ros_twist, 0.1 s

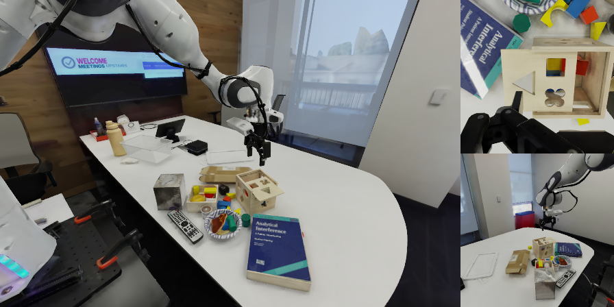R 667 -209 254, -1 0 -100, 44 90 0, 88. Camera 112 -532 592, 70 57 -43, 63 -78 -1

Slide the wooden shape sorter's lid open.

finished: true
